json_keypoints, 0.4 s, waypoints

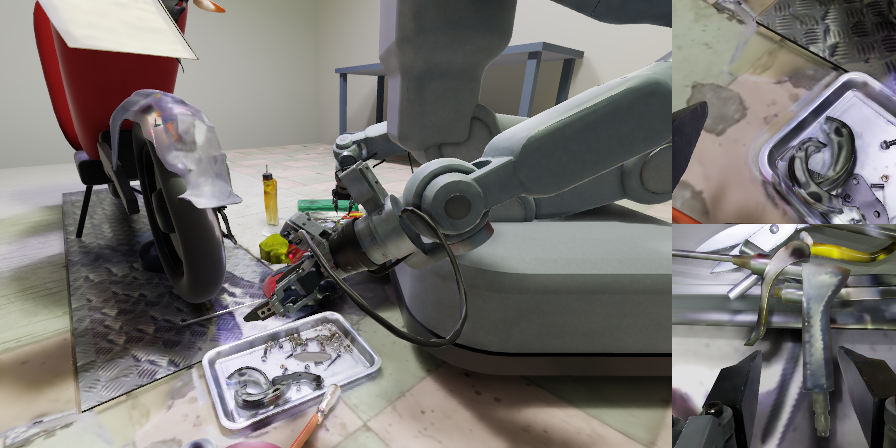R 157 -495 100, 3 -49 -87, -100 3 -5, 42. L 301 330 227, 79 -21 -57, -26 -97 0, 101. Camera 196 767 497, -1 -94 -33, -100 1 0
{"right": {"points": [153.7, -436.9, 205.3, 188.2, -496.1, 102.1, 126.6, -494.2, 98.9]}, "left": {"points": [206.2, 355.2, 295.5, 285.3, 271.2, 226.5, 316.9, 388.4, 226.9]}}

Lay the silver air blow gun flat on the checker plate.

{"right": {"points": [146.7, -447.7, 179.0, 176.4, -511.0, 76.7, 114.9, -505.8, 74.2]}}
